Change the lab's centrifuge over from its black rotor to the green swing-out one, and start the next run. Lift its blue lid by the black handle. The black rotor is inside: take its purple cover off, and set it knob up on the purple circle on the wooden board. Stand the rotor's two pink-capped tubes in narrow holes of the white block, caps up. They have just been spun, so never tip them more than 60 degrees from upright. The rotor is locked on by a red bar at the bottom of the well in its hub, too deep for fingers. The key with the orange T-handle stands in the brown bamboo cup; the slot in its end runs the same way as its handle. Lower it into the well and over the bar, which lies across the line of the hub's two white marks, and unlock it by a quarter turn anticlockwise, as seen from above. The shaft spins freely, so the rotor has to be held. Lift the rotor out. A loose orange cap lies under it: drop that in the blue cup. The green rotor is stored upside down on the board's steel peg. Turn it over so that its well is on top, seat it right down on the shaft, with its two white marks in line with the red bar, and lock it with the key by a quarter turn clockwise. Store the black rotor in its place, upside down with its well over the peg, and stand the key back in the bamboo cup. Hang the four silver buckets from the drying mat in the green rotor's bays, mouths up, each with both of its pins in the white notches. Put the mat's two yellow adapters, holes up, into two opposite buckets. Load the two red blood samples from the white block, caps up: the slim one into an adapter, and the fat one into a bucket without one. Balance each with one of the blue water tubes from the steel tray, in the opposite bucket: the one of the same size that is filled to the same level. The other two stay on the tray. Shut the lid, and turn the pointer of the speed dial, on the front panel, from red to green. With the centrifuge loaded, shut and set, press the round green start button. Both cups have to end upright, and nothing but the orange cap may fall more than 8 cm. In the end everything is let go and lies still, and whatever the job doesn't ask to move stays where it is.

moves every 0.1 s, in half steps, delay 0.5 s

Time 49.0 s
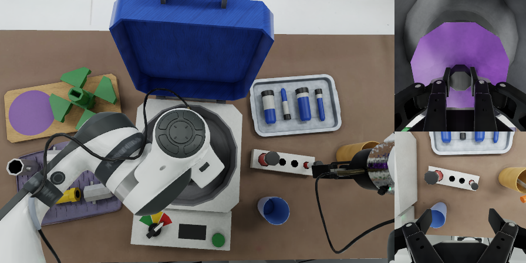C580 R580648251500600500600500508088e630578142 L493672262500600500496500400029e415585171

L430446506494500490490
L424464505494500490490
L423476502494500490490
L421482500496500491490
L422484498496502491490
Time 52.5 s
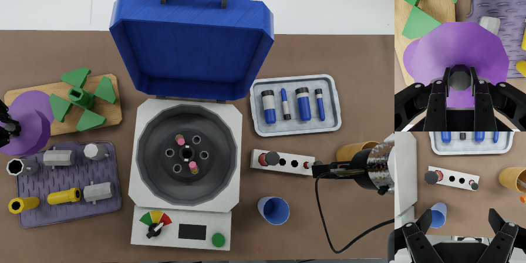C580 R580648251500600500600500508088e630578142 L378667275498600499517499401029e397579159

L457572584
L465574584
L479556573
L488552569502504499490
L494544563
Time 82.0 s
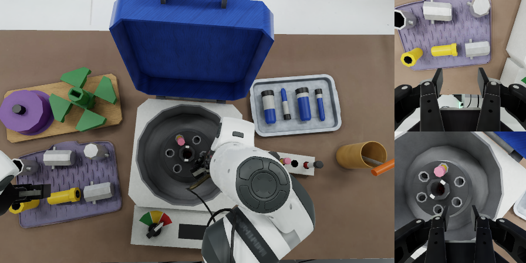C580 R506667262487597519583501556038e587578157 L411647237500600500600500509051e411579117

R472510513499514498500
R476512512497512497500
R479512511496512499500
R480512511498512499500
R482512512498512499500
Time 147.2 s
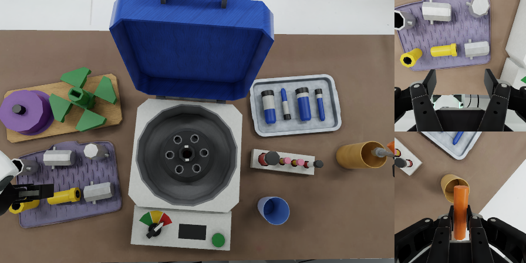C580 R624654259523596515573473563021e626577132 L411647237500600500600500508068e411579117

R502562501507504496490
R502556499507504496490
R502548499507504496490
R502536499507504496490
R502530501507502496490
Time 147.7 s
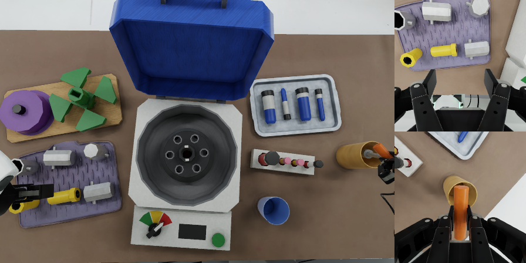C580 R624664259522597514572474564021e625577133 L411647237500600500600500508068e411579117

R502526501507502498490
R500528500507502498490
R501530498507504498490
R499532498507502498490
R498528499507502496490
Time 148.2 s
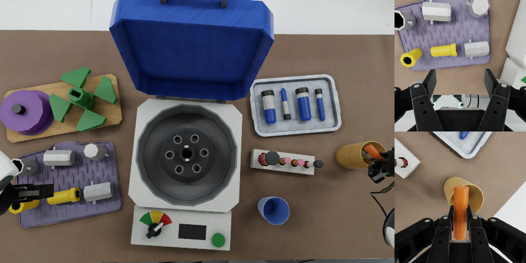C580 R624671259522596514572474564021e624577136 L411647237500600500600500508068e411579117

R498522499507502496490
R498516499507504496490
R498512499507504498490
R500510500507504498490
R499510498505502497490
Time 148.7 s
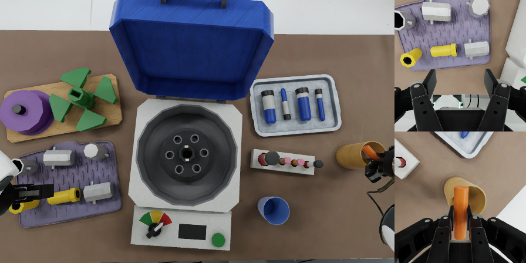C580 R624674259522597514572474564021e624576136 L411647237500600500600500508068e411579117

R499506496
R499502496
hold
R499496498
R499496498
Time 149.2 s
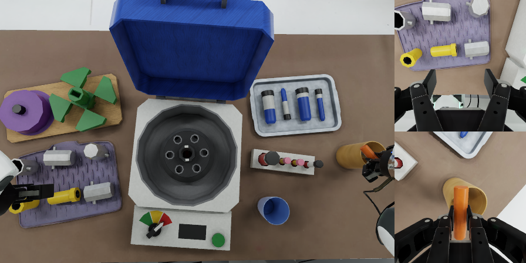C580 R624676260524596516573471562021e623576137 L411647237500600500600500508068e411579117

R499496498
R499496498
R499496498
R499496498
R499496498
R499496498
R499496498
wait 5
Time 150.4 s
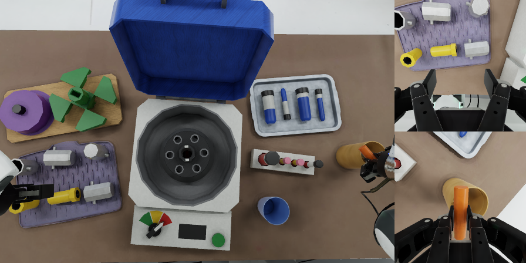C580 R624676260524596517573471562021e624576137 L411647237500600500600500508068e411579117

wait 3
R501500498500500500525
R501500498500500500525
R502500499500500500525
R501500498500500500516
hold
hold
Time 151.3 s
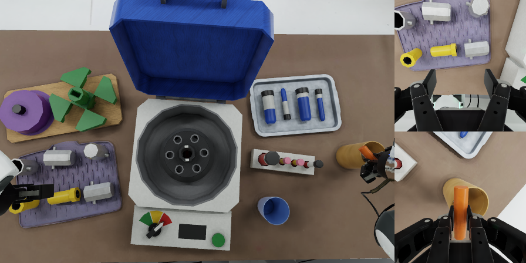C580 R624676259524596517573471562025e624576136 L411647237500600500600500508068e411579117

hold
hold
hold
hold
hold
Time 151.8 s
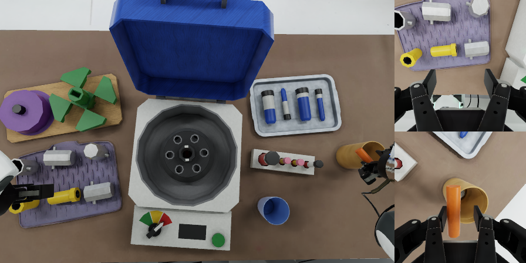C580 R624676259524596517573471562046e624577135 L411647237500600500600500508068e411579117

hold
R500490500
R500480500
R490456499
R482436499498500501500
R463422501
R444418502495500503500
R420434504493500504500
R405450508491500504500
R396468512489500503500
R393480513489500503500
R392490517487500503528
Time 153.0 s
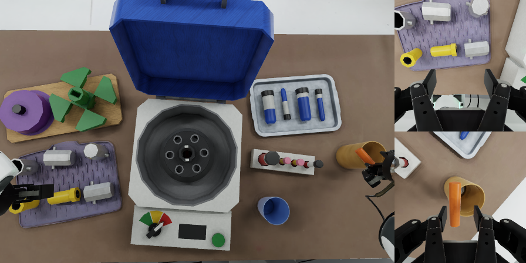C580 R621667258526595517571470563046e625577133 L411647237500600500600500508068e411579117

R393496523487500503528
R391502527485500500527
R391504529486502498515
R389506529486502498500
R387508530486502498500
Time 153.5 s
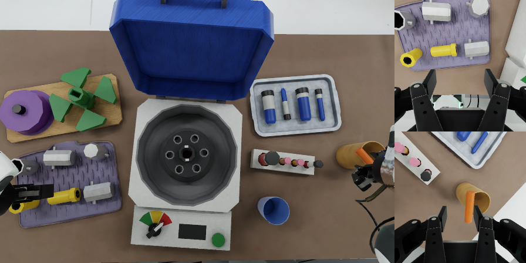C580 R603658256523596514571474566053e624577135 L411647237500600500600500508068e411579117

R387508530486500498500
R387510528486500498500
R385510528486500498500
R383512527486500498500
R383514527486500498500
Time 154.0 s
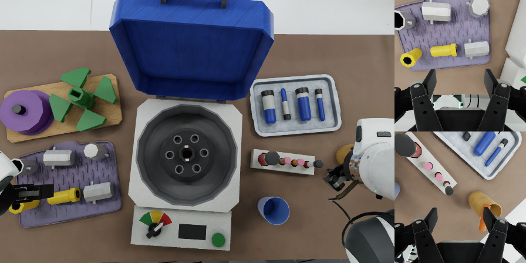C580 R586657257523597509570477568074e617575141 L411647237500600500600500508068e411579117

R381516529486500498500
R381518529487502501500
R379520528487500501500
R379520526488500499500
R377522526488500499500
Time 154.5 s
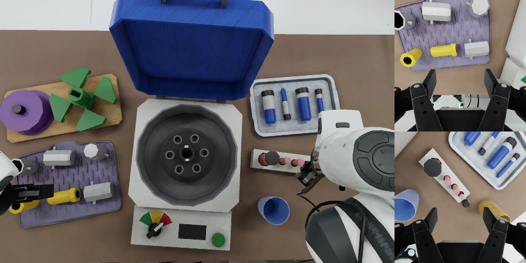C580 R569657258523597504568481571074e607575149 L411647237500600500600500508068e411579117

R376524525488500499500
R374526525488500499500
R374528525488500499500
R374530525488498499500
R374532525488498499500
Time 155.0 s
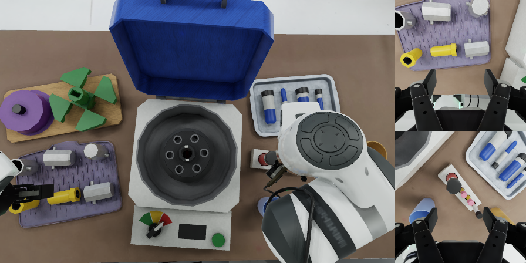C580 R554657259522598500568485572074e597576156 L411647237500600500600500508068e411579117

R372534524487498501500
R372538522487498501500
R372540522487498501500
R372542522487496501500
R370546522487496501500
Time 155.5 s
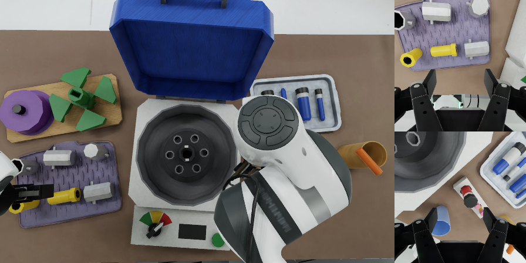C580 R537658260522597495567489573074e585580162 L411647237500600500600500508068e411579117

R371550520487496501500
R373554520489496501500
R400550519491496502500
R409554517491498502500
R416556513491498502500
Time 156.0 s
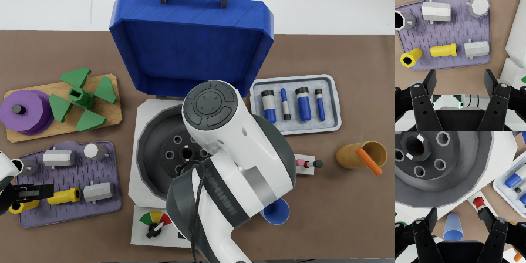C580 R518661260522597489566493575074e571588170 L411647237500600500600500508068e411579117

R416556511491498504500
R429550510491498504500
R436554508491498504500
R441554505493498504500
R443554504493498504500
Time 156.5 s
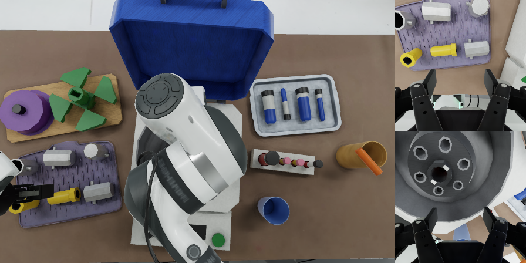C580 R505665262523596487565495576074e562596177 L411647237500600500600500508068e411579117

R446554500493498504500
R449552499493498504500
R449552499493498504500
R451552499493498504500
R451550499493500502500
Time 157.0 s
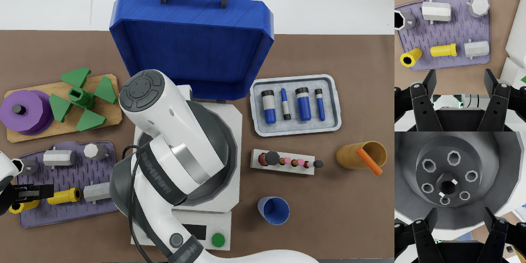C580 R501668262523596485565496576074e558601180 L411647237500600500600500508068e411579117

R454546500493500502500
R459544499493500502500
R461542500495498505500
R463540501495498505500
R463538499495498505500
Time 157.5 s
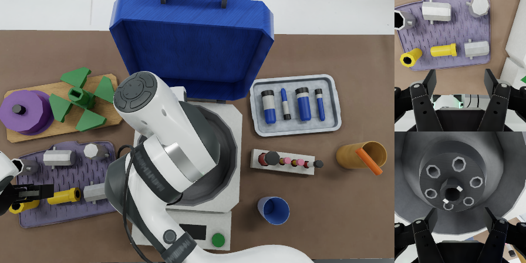C580 R498670262523596484564497576074e557603181 L411647237500600500600500508068e411579117

R463538499495498505500
R468536502495498503500
R478530505
R486522507
R495510505
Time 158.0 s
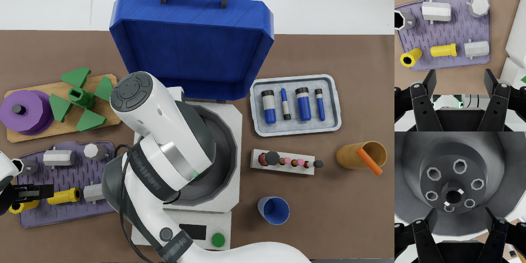C580 R497671262523596484565498576074e555605182 L411647237500600500600500508068e411579117

hold
R503492497
R503490495
R503494495
R505496495
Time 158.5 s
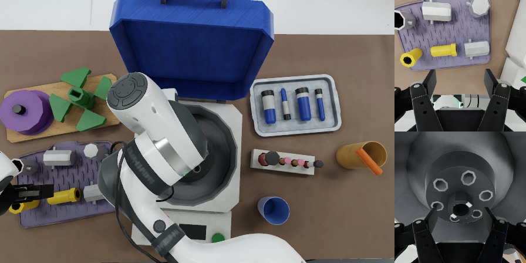C580 R492677262522596482565500576074e553609184 L411647237500600500600500508068e411579117

R505498495
R505498495
R505498495
R505498495
R505498495
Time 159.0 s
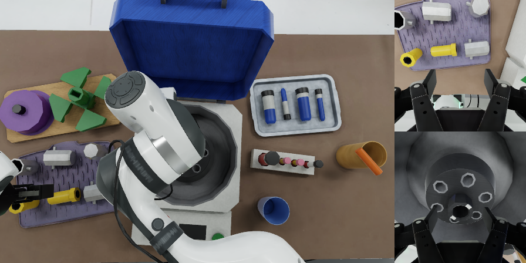C580 R492676263522596482564500576074e553610184 L411647237500600500600500508068e411579117

R505498495
R503500495
R503500497
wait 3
R496502501
R496502501
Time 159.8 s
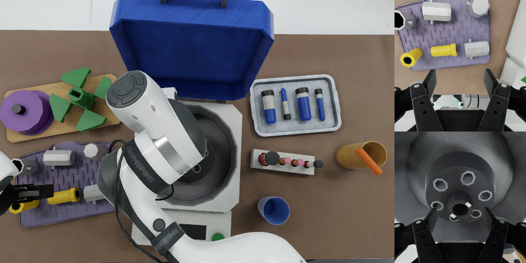C580 R493675262522596481564500577074e553610184 L411647237500600500600500508068e411579117

R495502503
R497502503
hold
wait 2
R502512499
R505522497500498500500
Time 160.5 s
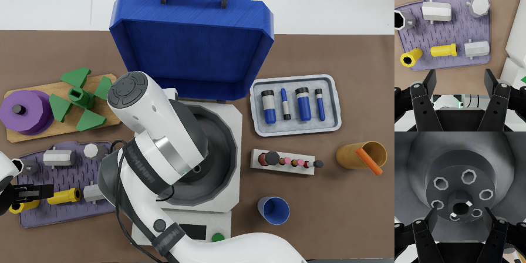C580 R493676262521596481564501577074e554609184 L411647237500600500600500508068e411579117

R505520497
R508520494
R510516494
R510514494
R512512495502496501500
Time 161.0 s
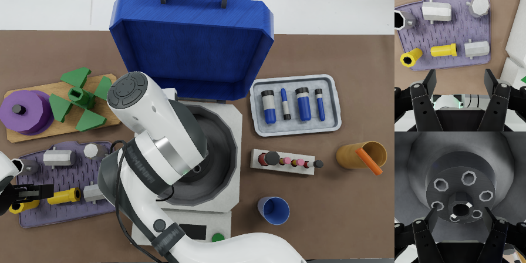C580 R493678262521596482564500577074e554609184 L411647237500600500600500508068e411579117

R512512495
R512512493
R514508495
R513504497
R512498501
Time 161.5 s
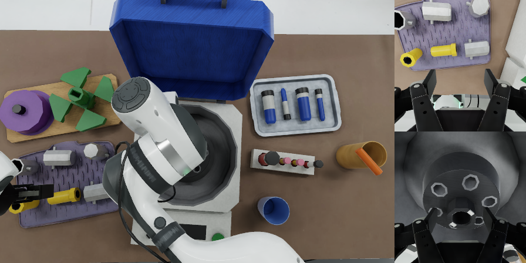C580 R493681262521596482564501577074e554608183 L411647237500600500600500508068e411579117

R510496503
R510494503
R509494504
R509494504
R507496504
